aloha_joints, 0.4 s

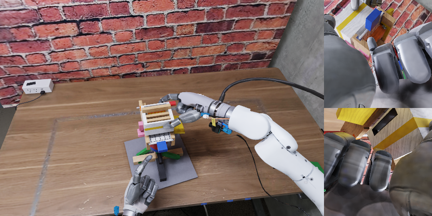R joints -49 -45 -14 -135 -4 -24 29, 490 -16 286, -4 71 -70, -100 -3 2, 75, tips -68 -125 232, -69 -218 231, -26 -147 133, -5 -150 127, 11 -158 120. L joints 101 0 6 -124 -51 10 -18, 366 61 223, 32 -62 72, 67 -39 -63, 58, tips -80 135 218, -79 204 218, -34 149 119, -14 153 120, 4 157 115. Camera 41 66 873, 64 -10 -76, -15 -99 0
[1.764, -0.004, 0.109, -2.168, -0.884, 0.176, -0.314, 0.61, -0.080, 0.135, 0.218, -0.079, 0.204, 0.218, -0.034, 0.149, 0.119, -0.014, 0.153, 0.120, 0.004, 0.157, 0.115, -0.854, -0.785, -0.247, -2.354, -0.065, -0.411, 0.511, 0.80, -0.068, -0.125, 0.232, -0.069, -0.218, 0.231, -0.026, -0.147, 0.133, -0.005, -0.150, 0.127, 0.011, -0.158, 0.120]

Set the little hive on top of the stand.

[1.764, -0.004, 0.109, -2.168, -0.884, 0.176, -0.314, 0.64, -0.080, 0.136, 0.218, -0.079, 0.203, 0.218, -0.034, 0.149, 0.120, -0.014, 0.153, 0.120, 0.004, 0.157, 0.115, -0.861, -0.784, -0.256, -2.340, -0.072, -0.396, 0.503, 0.35, -0.068, -0.124, 0.232, -0.069, -0.218, 0.231, -0.026, -0.147, 0.132, -0.005, -0.150, 0.127, 0.011, -0.158, 0.120]
